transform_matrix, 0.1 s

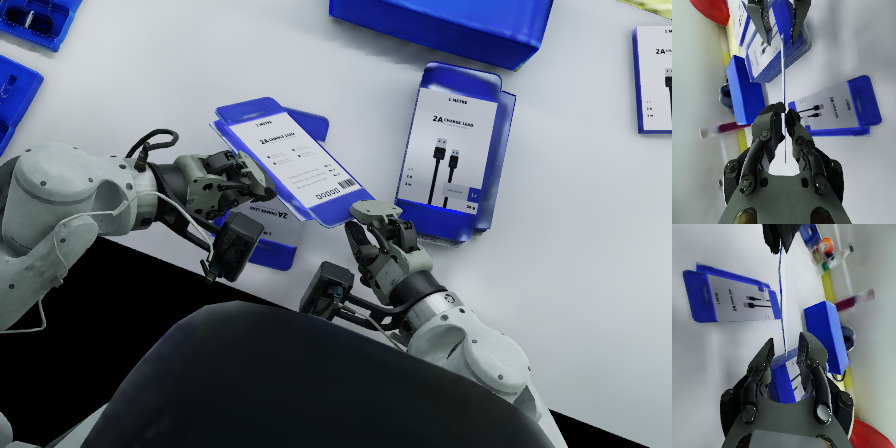R 332 26 138, 55 73 -39, 70 -15 70, 32. L 324 144 165, 45 -66 -60, -70 16 -70, 2. Camera 185 0 1037, 14 5 -99, 35 -94 0
right matrix: -0.450 0.701 0.553 0.332 0.662 -0.154 0.733 0.026 0.600 0.696 -0.395 0.138; gripper: 0.032
left matrix: -0.552 -0.699 0.454 0.324 -0.738 0.156 -0.657 0.144 0.388 -0.698 -0.602 0.165; gripper: 0.002

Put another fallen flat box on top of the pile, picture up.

right matrix: -0.449 0.701 0.554 0.331 0.662 -0.155 0.734 0.026 0.600 0.696 -0.394 0.138; gripper: 0.027
left matrix: -0.553 -0.698 0.454 0.324 -0.738 0.157 -0.656 0.145 0.387 -0.698 -0.602 0.165; gripper: 0.000
